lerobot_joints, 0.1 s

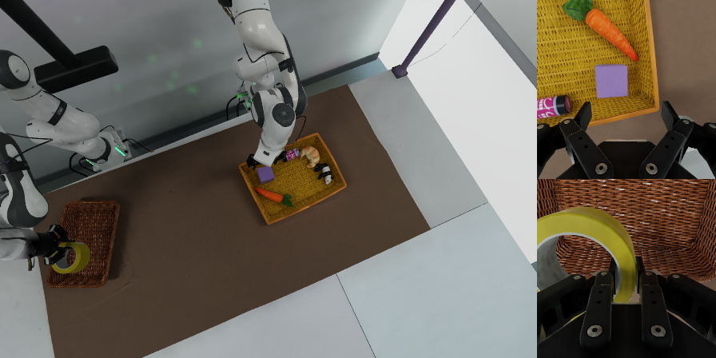R joints -17 -16 0 -133 6 114 94, 438 -516 182, -1 8 -100, -93 37 4, 21. L joints -5 -22 -17 -139 -21 122 0, 425 254 177, 2 -21 -98, -7 -98 21, 88. Camera 767 131 1204, -26 11 -96, 38 92 0
{"right_j1.pos": -16.5, "right_j2.pos": -16.5, "right_j3.pos": 0.1, "right_j4.pos": -132.8, "right_j5.pos": 5.7, "right_j6.pos": 113.7, "right_j7.pos": 94.1, "right_grip.pos": 24, "left_j1.pos": -4.5, "left_j2.pos": -22.1, "left_j3.pos": -17.3, "left_j4.pos": -138.8, "left_j5.pos": -21.2, "left_j6.pos": 121.9, "left_j7.pos": -0.3, "left_grip.pos": 100}

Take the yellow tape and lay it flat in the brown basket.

{"right_j1.pos": -18.0, "right_j2.pos": -15.9, "right_j3.pos": 1.0, "right_j4.pos": -138.5, "right_j5.pos": 1.3, "right_j6.pos": 122.1, "right_j7.pos": 96.8, "right_grip.pos": 0, "left_j1.pos": -3.0, "left_j2.pos": -20.1, "left_j3.pos": -20.3, "left_j4.pos": -141.4, "left_j5.pos": -15.2, "left_j6.pos": 125.3, "left_j7.pos": -2.9, "left_grip.pos": 100}
